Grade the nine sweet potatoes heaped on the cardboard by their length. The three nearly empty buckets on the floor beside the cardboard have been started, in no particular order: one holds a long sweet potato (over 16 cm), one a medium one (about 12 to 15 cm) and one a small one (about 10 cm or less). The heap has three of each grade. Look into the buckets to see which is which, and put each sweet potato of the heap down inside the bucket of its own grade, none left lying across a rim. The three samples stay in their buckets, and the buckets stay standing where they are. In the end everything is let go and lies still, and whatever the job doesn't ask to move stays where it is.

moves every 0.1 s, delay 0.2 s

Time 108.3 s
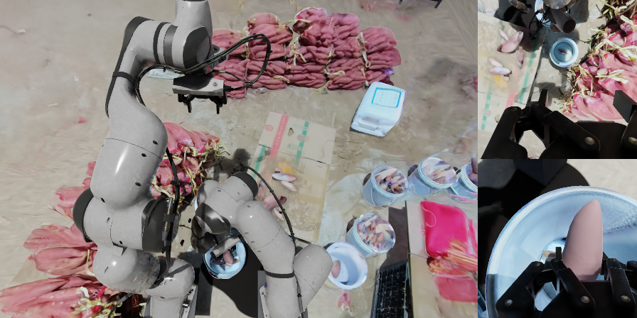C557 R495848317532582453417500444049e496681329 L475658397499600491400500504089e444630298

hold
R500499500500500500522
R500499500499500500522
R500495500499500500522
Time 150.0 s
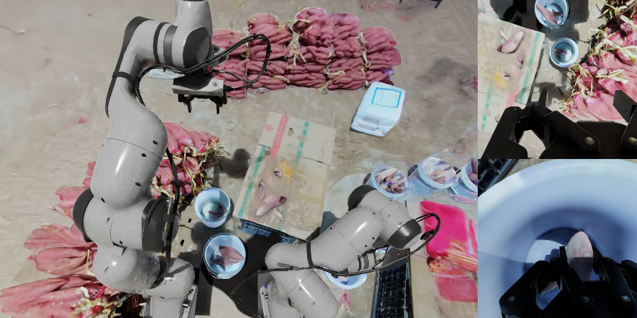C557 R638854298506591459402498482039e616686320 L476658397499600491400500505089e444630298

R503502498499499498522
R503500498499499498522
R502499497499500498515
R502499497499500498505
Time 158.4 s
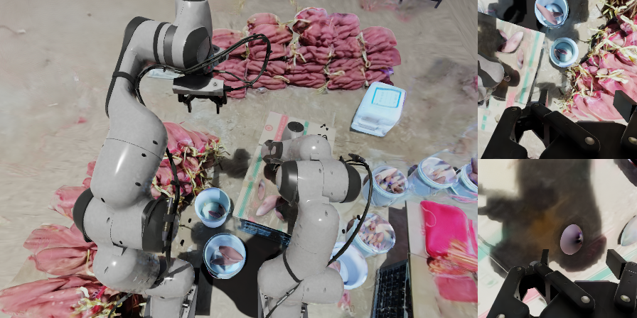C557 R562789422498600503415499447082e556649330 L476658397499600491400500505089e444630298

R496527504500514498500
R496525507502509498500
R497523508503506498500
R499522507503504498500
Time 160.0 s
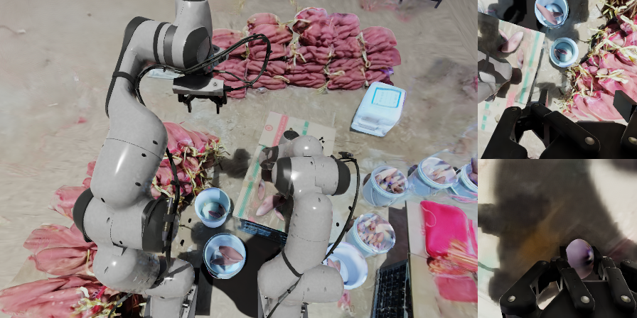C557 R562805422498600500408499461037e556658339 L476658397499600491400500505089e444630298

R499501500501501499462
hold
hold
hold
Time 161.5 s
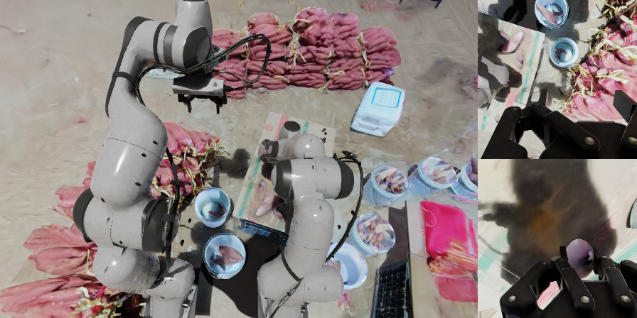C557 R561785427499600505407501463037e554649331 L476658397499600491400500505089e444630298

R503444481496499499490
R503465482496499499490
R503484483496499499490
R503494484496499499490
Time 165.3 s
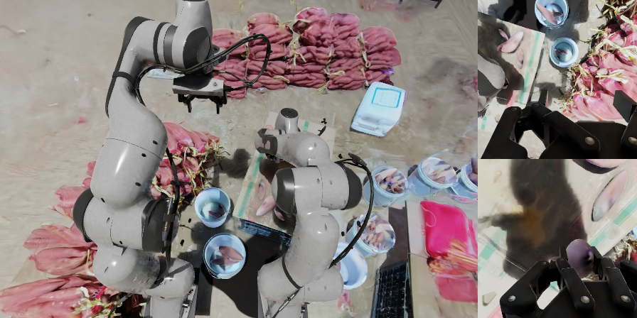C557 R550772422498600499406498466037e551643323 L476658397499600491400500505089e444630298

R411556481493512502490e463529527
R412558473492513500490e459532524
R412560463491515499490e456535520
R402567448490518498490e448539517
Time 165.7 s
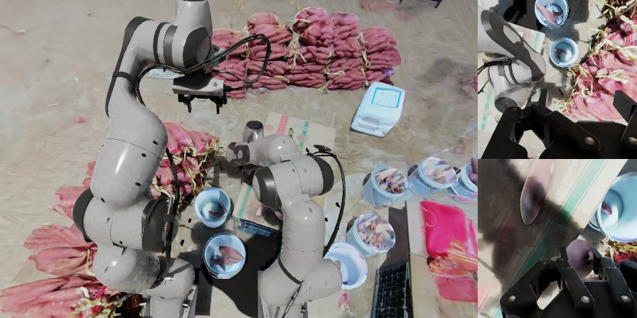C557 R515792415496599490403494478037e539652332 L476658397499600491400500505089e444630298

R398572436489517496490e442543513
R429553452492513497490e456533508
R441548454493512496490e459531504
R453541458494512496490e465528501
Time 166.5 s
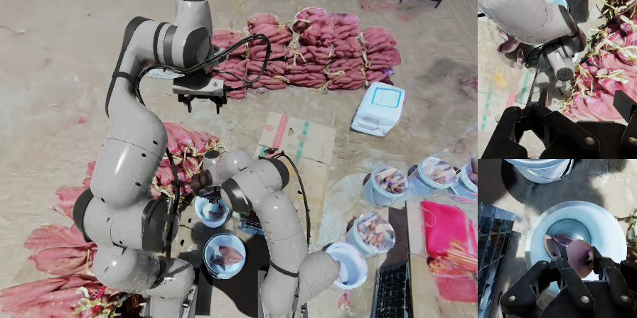C557 R472823385498597475400498504037e517670338 L476658397499600491400500505089e444630298

hold
R501498501
R502499500
R502499499
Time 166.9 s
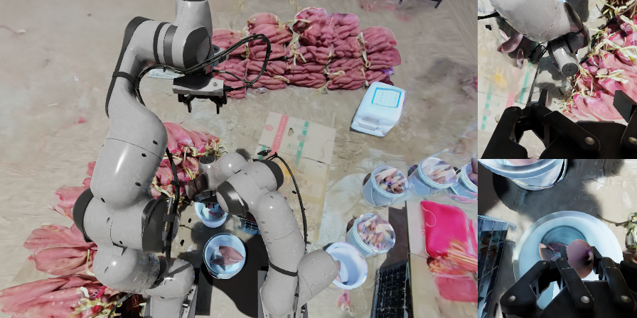C557 R469826382498597475400499506037e513672338 L476658397499600491400500505089e444630298

R503499498
R502499498
R501499497
R500499497
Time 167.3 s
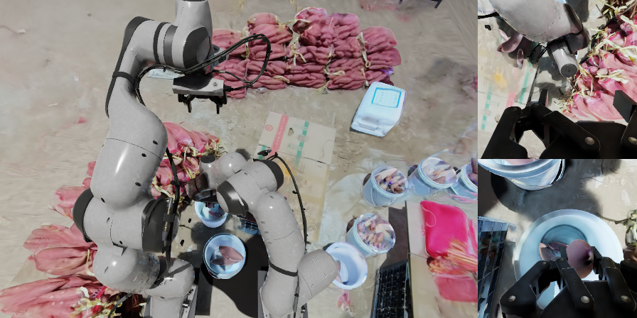C557 R469826383497597475400499509037e513672338 L476658397499600491400500505089e444630298

R500499497
R501499498
R502499498
R503499499
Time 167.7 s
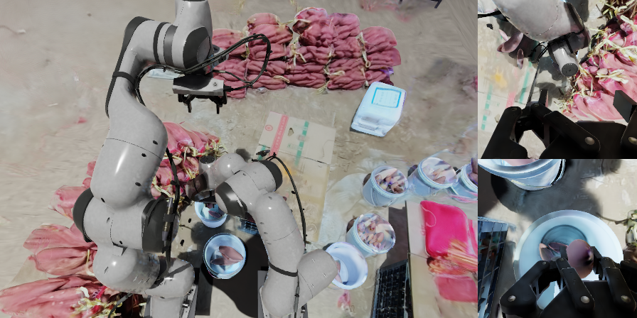C557 R468826382498597475400500509037e512672337 L476658397499600491400500505089e444630298

R502498499
R502498498
R501498498
R500498499
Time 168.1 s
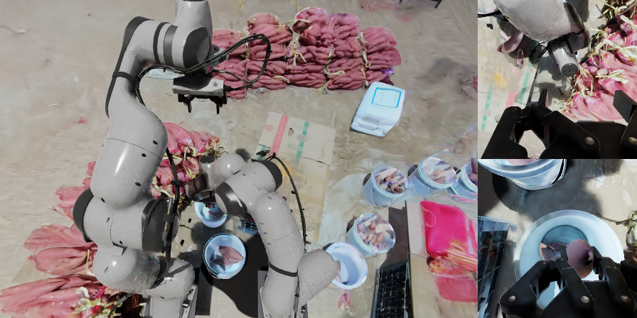C557 R469826382498597474400500508037e512672337 L476658397499600491400500505089e444630298

hold
hold
hold
hold
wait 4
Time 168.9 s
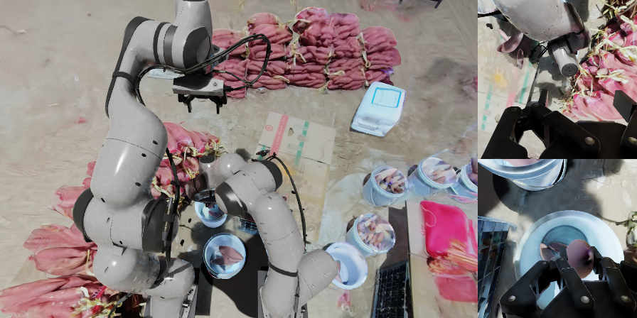C557 R469826382498597474400500508037e512672337 L476658397499600491400500505089e444630298

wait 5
R500515500
R500530499
R500541499
R498553502
R495560506
R493556510
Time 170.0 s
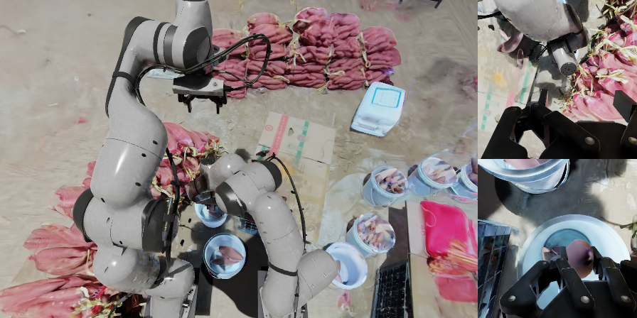C557 R471830380499596473400501508037e512675338 L476658397499600491400500505089e444630298

R492558511
R492559512
R492554512
R492557511
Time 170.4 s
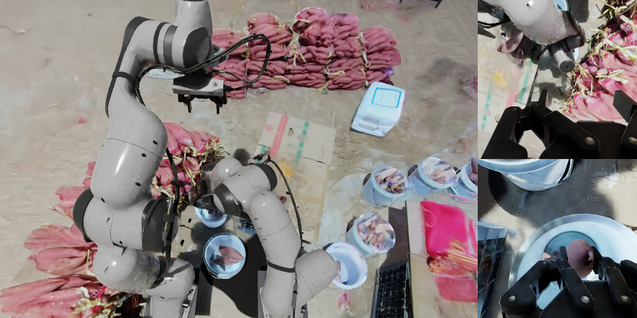C557 R471844379499596472400502508037e510686342 L476658397499600491400500505089e444630298

R492560511
R492556511
R493548511
R493540510
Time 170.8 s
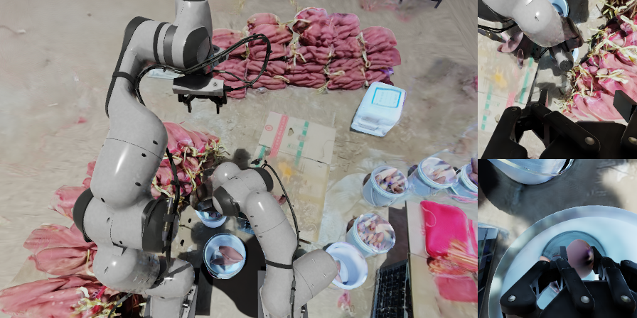C557 R471855379499596472400502508037e509695344 L476658397499600491400500505089e444630298

R493533510
R493530510
R494529509
R495529508
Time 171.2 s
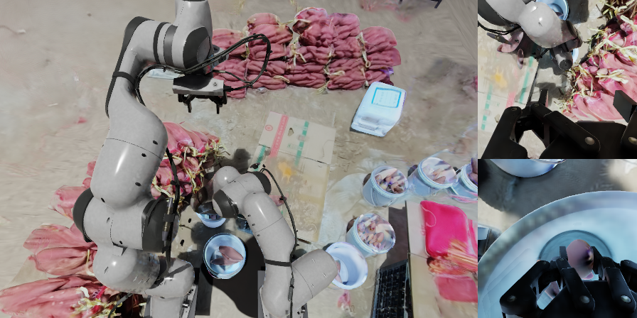C557 R471864379499596472400501508037e508704345 L476658397499600491400500505089e444630298

R496527507
R496524507
R496520507502499501522
R496517507502499500522
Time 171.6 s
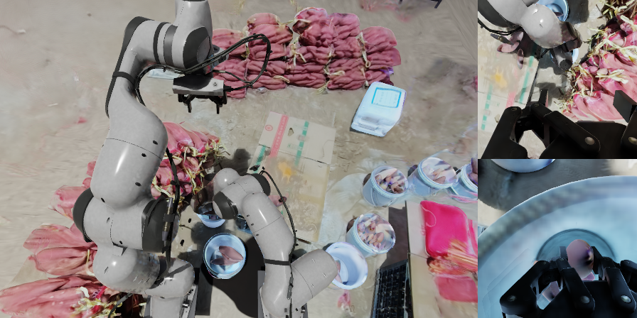C557 R470867380499596472400501508037e508707345 L476658397499600491400500505089e444630298

R496515506502499500522
R497514505502499500515
R498513504502499500505
R499513503
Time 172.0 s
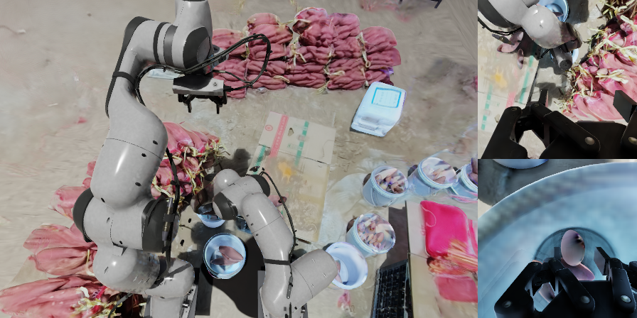C557 R470869381498596472400500509059e508710345 L476658397499600491400500505089e444630298

R499510502
R499506502
R499502502
R499499502
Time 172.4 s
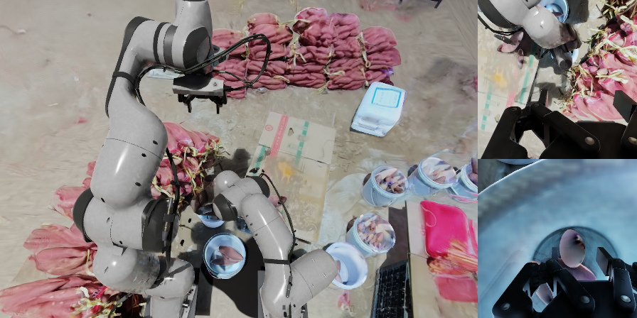C557 R470872381498596473400500509059e508712345 L476658397499600491400500505089e444630298

R501498501
R502498501
R503494500
R503490500
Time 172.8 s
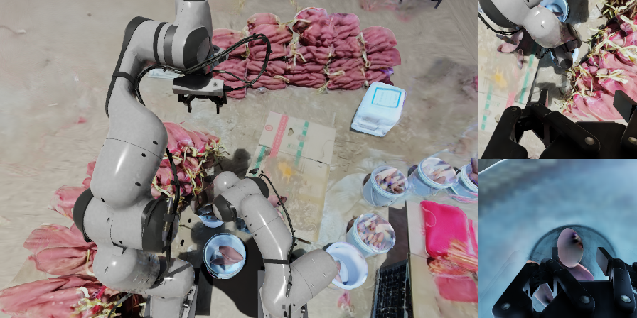C557 R469872381498596474400500508059e508713345 L476658397499600491400500505089e444630298

R503478500
R503465499
R504445498
R506428495
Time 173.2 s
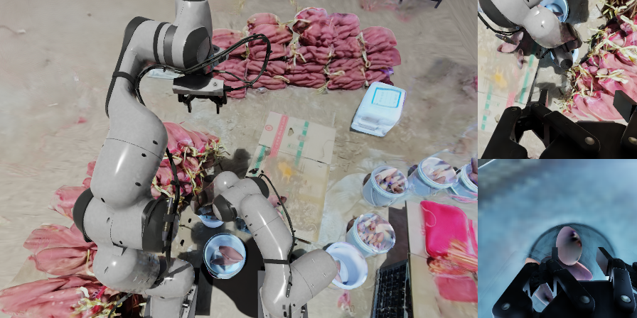C557 R468871382497597475400499507059e508711345 L476658397499600491400500505089e444630298

R508417492498500498530
R510410488497501498530
R513431484496501497527
R515431483503502497517
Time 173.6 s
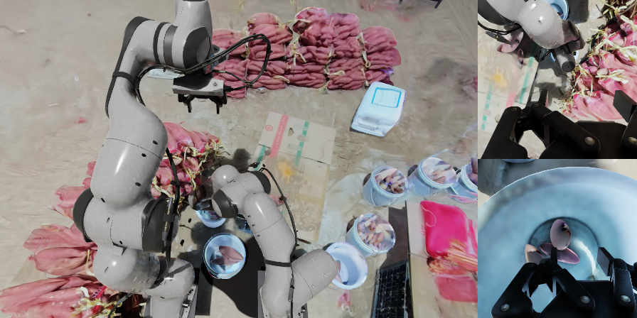C557 R466853386496597477400498506071e508697344 L476658397499600491400500505089e444630298

R515431483510502496507
R514425483510502496500
R512417482506502497500
R512412483502502498500
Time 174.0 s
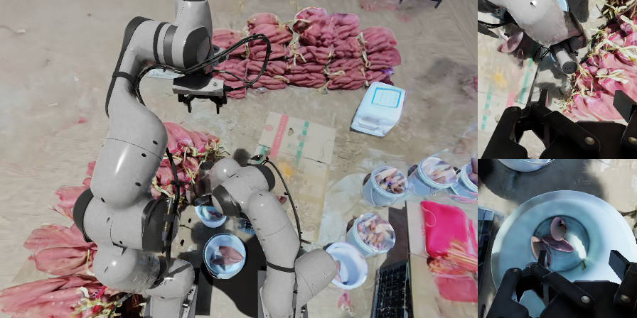C557 R466838386497598482400498506088e509682340 L476658397499600491400500505089e444630298

R514433486500503498500
R518434486499503497500
R517434485498502497500
R515427485498502497500
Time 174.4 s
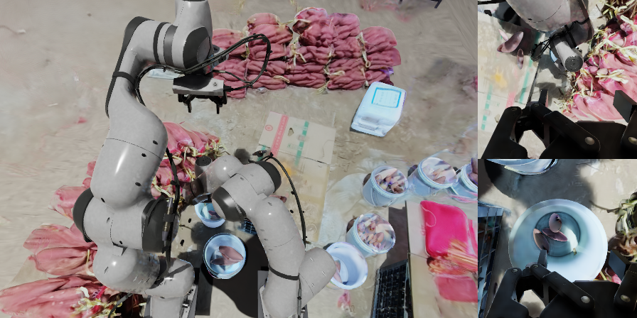C557 R466816386497599488400498506088e512664330 L476658397499600491400500505089e444630298

R512442485497502497500
R512460484497502497500
R512479484497502497500
R512492485498502497500
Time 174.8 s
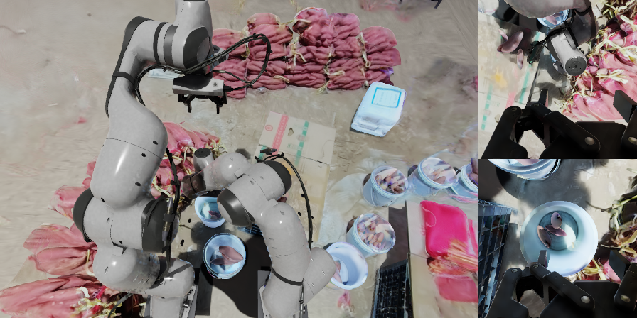C557 R466801386497599488400498506088e515655325 L476658397499600491400500505089e444630298

R512497486498502497500
R510497488498502498500
R508495491
R505493494
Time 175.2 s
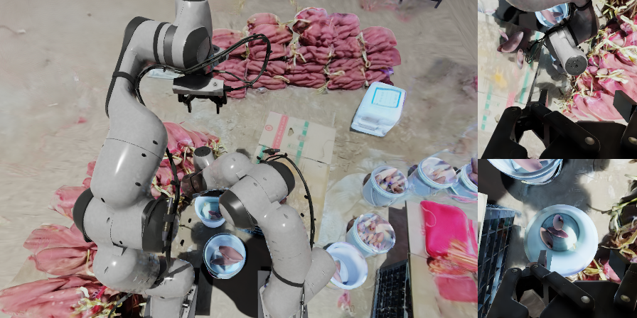C557 R468799384498599487400499506088e517653323 L476658397499600491400500505089e444630298

R502493497
R501495499
hold
hold
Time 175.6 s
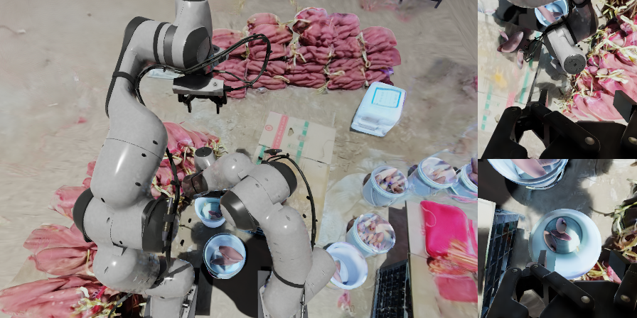C557 R469798382499599486400500508088e517651322 L476658397499600491400500505089e444630298

R499503501
R499503501
R499503501
R499503501
R499503501
R499503501
R499503501
R498503502
R498502502
R498501502
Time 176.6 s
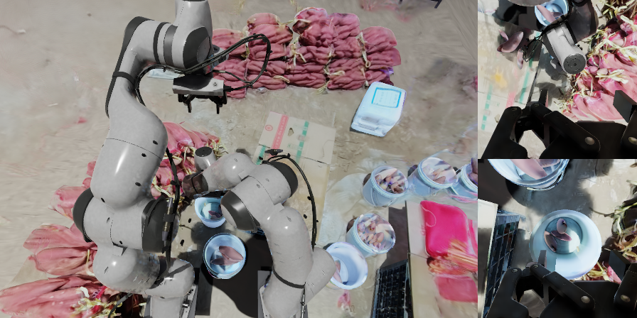C557 R470797382499599485400500508088e518651321 L476658397499600491400500505089e444630298

R498500503
R497500503
R497500503
R498500502
R498501502
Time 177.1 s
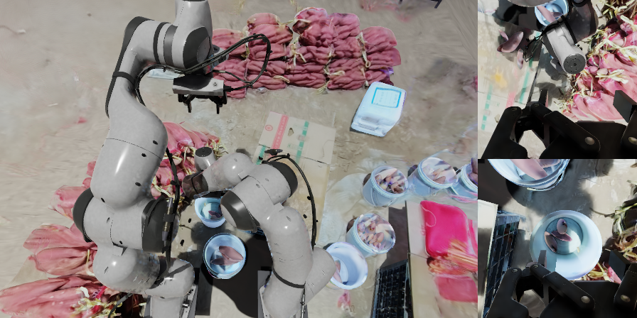C557 R469797382499599485400500508088e518651322 L476658397499600491400500505089e444630298

R499501501
hold
hold
hold
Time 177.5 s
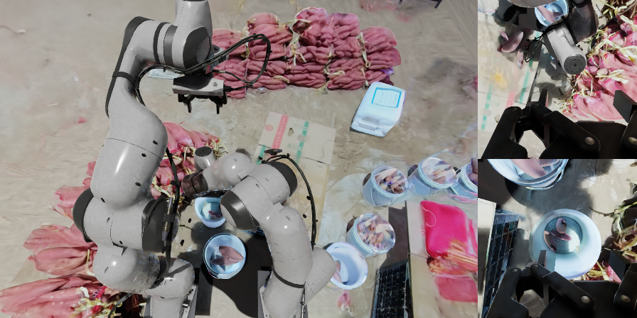C557 R469798382499599485400500508088e518651322 L476658397499600491400500505089e444630298

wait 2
R501500498500499499500e500499499
R505502495500495498500e500499498
R512504489499490496500e500498497
R520506482499483493500e500497496
R530508474498476490500e501495494
R539508467496470487500e501493491
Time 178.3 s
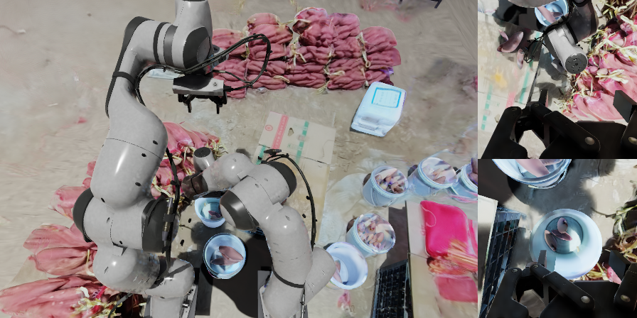C557 R470798382502599486400502503088e517651322 L476658397499600491400500505089e444630298

R547506463495465485500e502491489
R554503462494461483500e503489487
R561499463493457481500e504487484
R566494464492454479500e505485482
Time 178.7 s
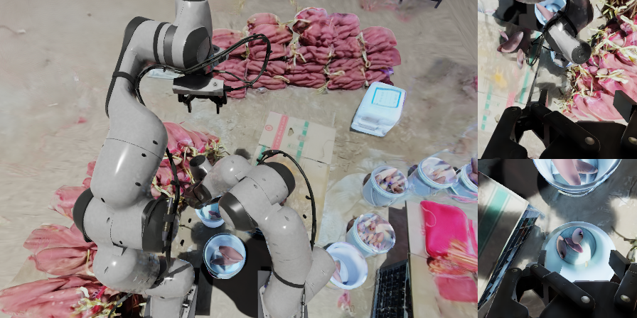C557 R479803375518598487405514473088e516651321 L476658397499600491400500505089e444630298

R569489468491452478500e506483480
R570485472490451478500e507482479
R569481477489450477500e508481478
R567478482489449476500e509481478
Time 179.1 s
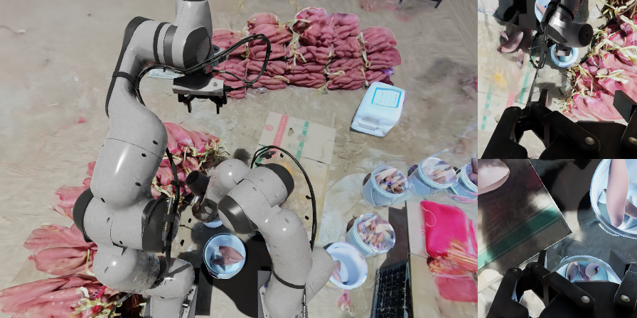C557 R498806365545589496437529428088e516650319 L476658397499600491400500505089e444630298

R563475487489450476500e509481478
R557474491489451476500e510481478
R551472495489453476500e510482478
R545471499489455477500e510482478
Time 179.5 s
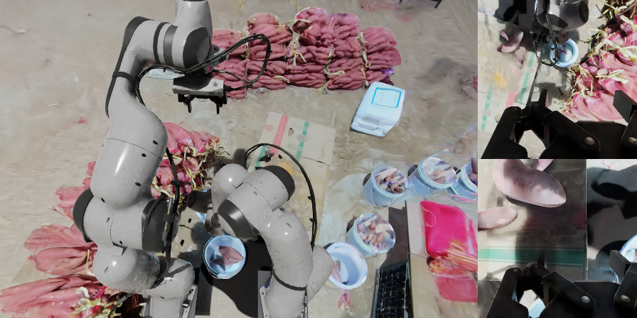C557 R513804362561578513482529406088e516648316 L476658397499600491400500505089e444630298

R538471501490458478500e511483479
R531472503491461479500e511483480
R525474503492465481500e512484481
R519476504493469483500e511485483
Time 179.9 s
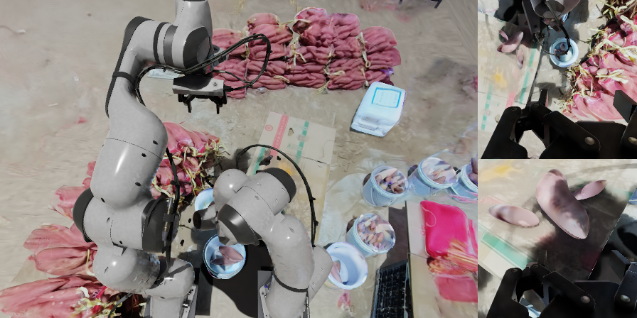C557 R525799363567565537536516408088e516646312 L476658397499600491400500505089e444630298

R515477503495474486500e511486484
R512479503496480489500e511487485
R510482501498487492500e511488487
R508484500499492495500e510489488
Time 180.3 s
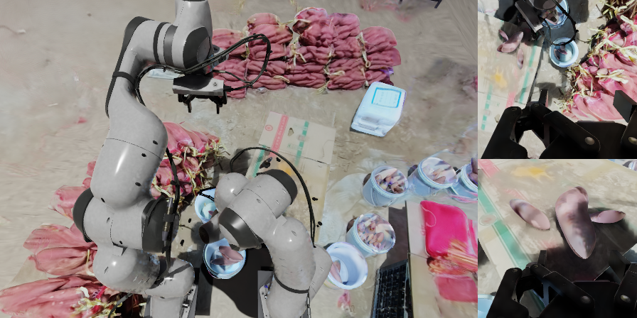C557 R529796364563558552562503421088e516645310 L476658397499600491400500505089e444630298

R507486500500496497500
R506487500500497498500
R506487500
R506487500
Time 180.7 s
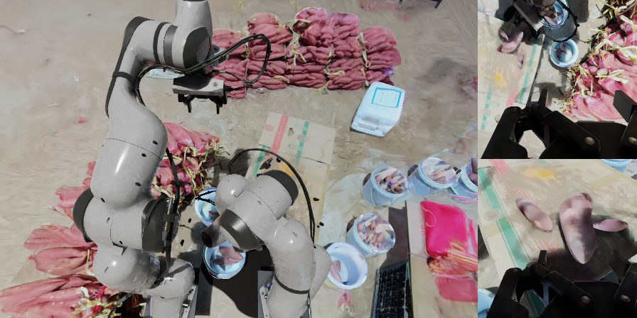C557 R529795364562557554566500425088e516644309 L476658397499600491400500505089e444630298

R505488499
R503491499
R502495499
hold
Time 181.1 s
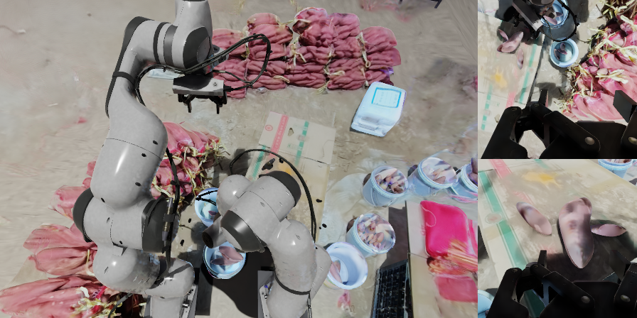C557 R531792364562556555567499426088e518642308 L476658397499600491400500505089e444630298

hold
R500502501
R499503501
R499503501
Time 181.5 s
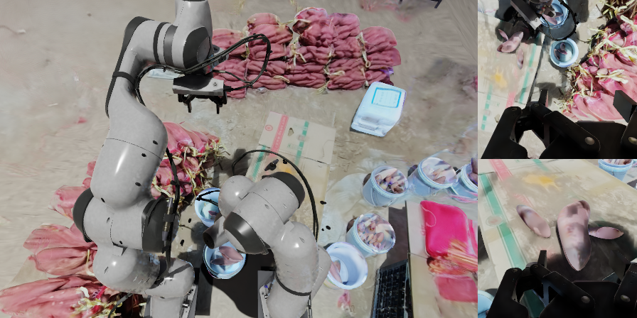C557 R531791364561556556567499426088e519641307 L475658397499600491400500505089e444630298

R499503501
R499503501
R499503501
R499503501
R499503501
R499502501
R499502501
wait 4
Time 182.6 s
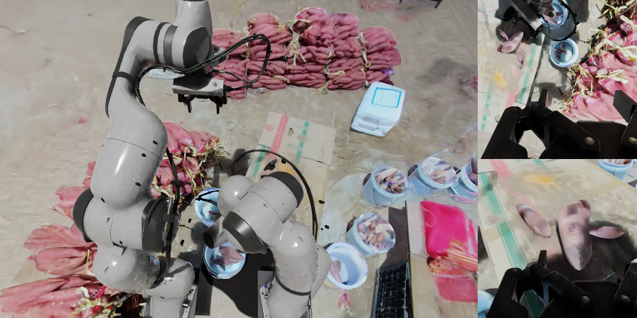C557 R531792364562556556567499426088e519642307 L476658397499600491400500505089e444630298

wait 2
R510507507499500503500
R521515515498500505500
R520515514497501505500
R520518510497502504500
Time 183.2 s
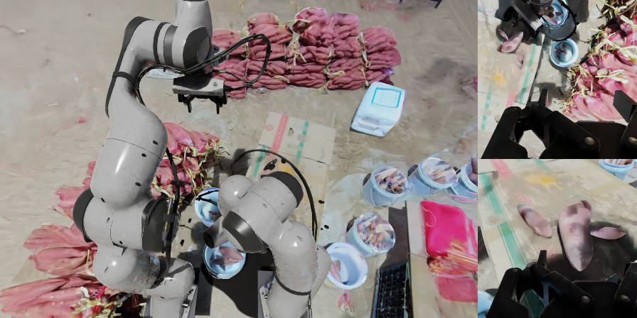C557 R532792365561556556568500427088e519642308 L475658397499600491400500505089e444630298

R514517508497502504500
R510518508498501504500
R509519508498501504500
R511520509498502503500
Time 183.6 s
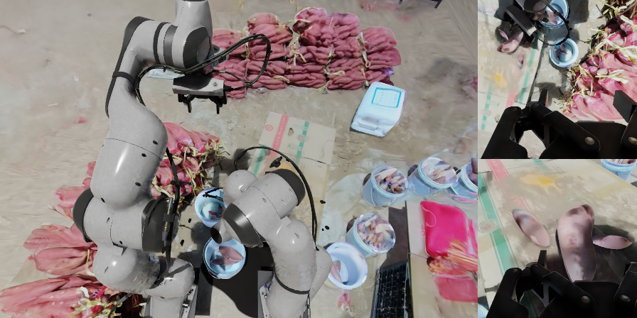C557 R538795370560557556568499427088e519644312 L475658397499600491400500504089e444630298

R511520509498502503500
R509518507498502503500
R506515504498501504500
R503512501498501504460
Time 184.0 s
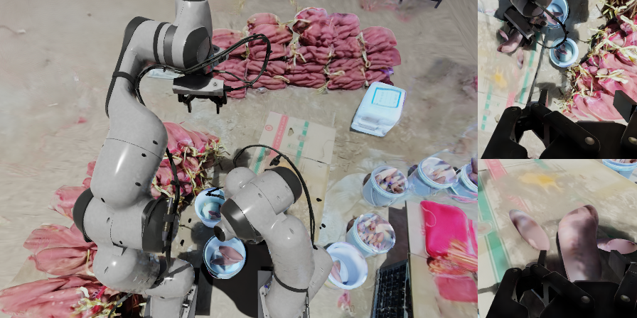C557 R541798372561557556568499427088e518646315 L475658397499600491400500504089e444630298

R501509499498501504460
R500507499498502504460
R500506498498502504460
R499505498498502504460e505499502
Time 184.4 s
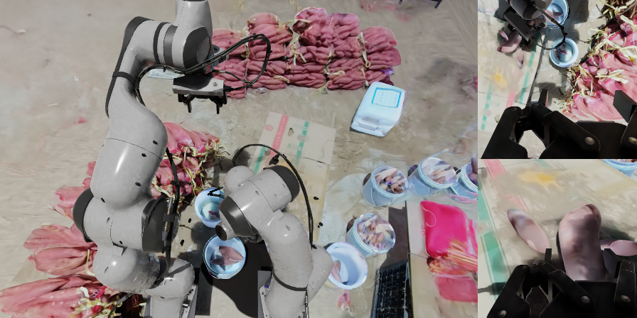C557 R542800373561557556568499427065e517648317 L475658397499600491400500504089e444630298

R498505499499501504460
R498505499499501504460
R498505499499501504460
R498505499499501504490
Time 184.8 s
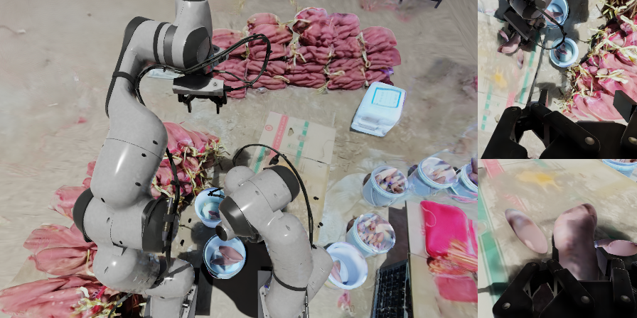C557 R542800373561556556568499427058e517648317 L475658397499600491400500504089e444630298

R498505499499501504490
R498505499498501504490
R498505499498501504490
R498498499498501504490
R498492499498501504490
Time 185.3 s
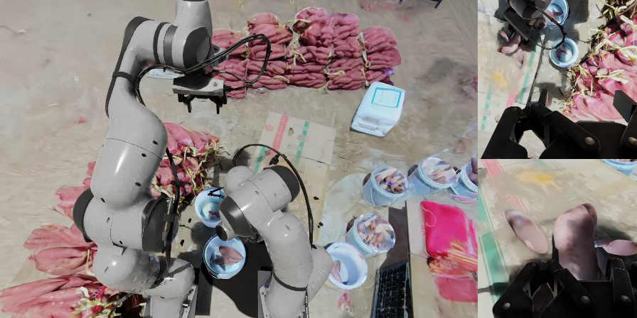C557 R542800373561557556568499426058e518647317 L475658397499600491400500504089e444630298

R498478499498501504490
R499465498498500503490
R499448498
R503435496
R505427492
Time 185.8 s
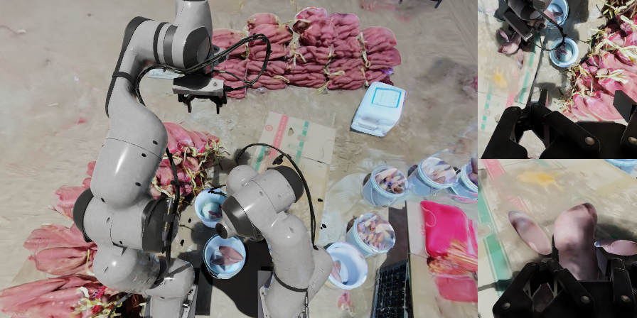C557 R541798374559559555568501426058e521645314 L475658397499600491400500504089e444630298

R507423490
R509439489
R511457488
R512474488
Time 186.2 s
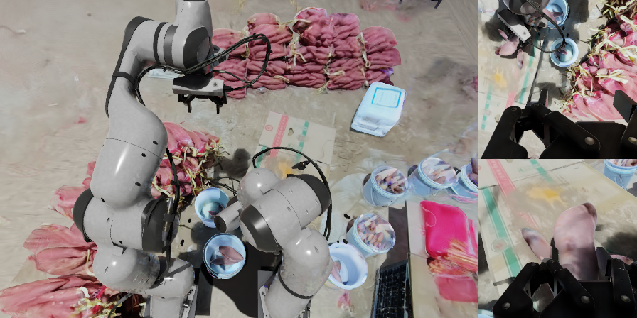C557 R539780376558560555568502427058e532635303 L475658397499600491400500504089e444630298

R512485489499502497490
R511489492499502496490
R510490494499502496490
R507490496500501497490
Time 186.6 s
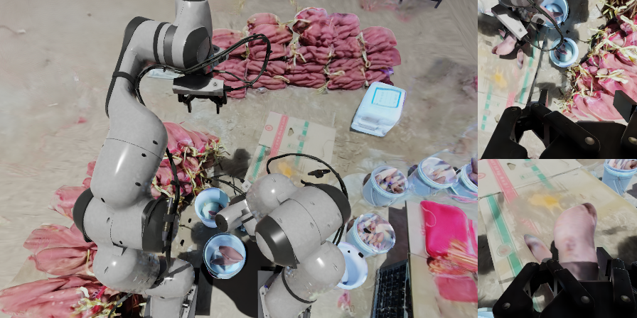C557 R540776374557561555568503427058e538632296 L475658397499600491400500504089e444630298

R503492497
R501494498
R499497499
hold
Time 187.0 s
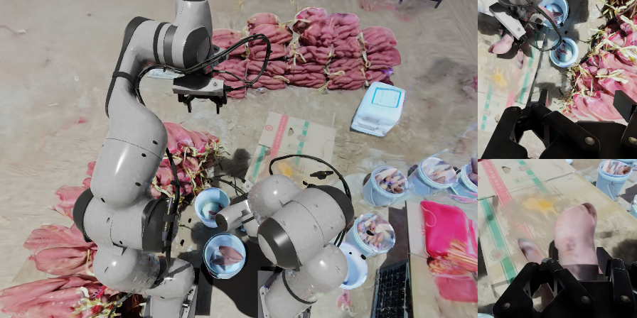C557 R542774373560559554567500426058e540631295 L475658397499600491400500504089e444630298

hold
hold
hold
hold
